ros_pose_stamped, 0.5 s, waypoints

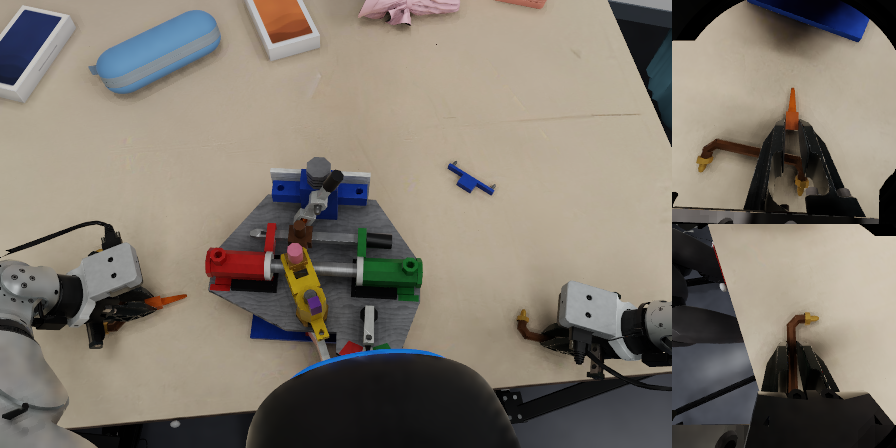R 202 -265 13, 22 56 -80, 93 -36 0, 10. L 305 236 16, 15 -58 -80, -97 -24 0, 13. Camera 37 23 696, 46 -5 -89, -11 -99 0
right_pose: {position: {x: 0.2015, y: -0.2655, z: 0.0125}, orientation: {x: -0.782, y: -0.536, z: -0.263, w: 0.178}}
right_gripper: {position: 0.0099}
left_pose: {position: {x: 0.3046, y: 0.2357, z: 0.0158}, orientation: {x: 0.748, y: -0.584, z: 0.249, w: 0.193}}
left_gripper: {position: 0.0134}

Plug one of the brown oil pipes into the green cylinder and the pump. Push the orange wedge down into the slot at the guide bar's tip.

right_pose: {position: {x: 0.2396, y: -0.2107, z: 0.1138}, orientation: {x: -0.820, y: -0.364, z: -0.219, w: 0.384}}
right_gripper: {position: 0.0000}
left_pose: {position: {x: 0.3487, y: 0.2231, z: 0.1024}, orientation: {x: 0.601, y: -0.768, z: 0.218, w: 0.037}}
left_gripper: {position: 0.0000}
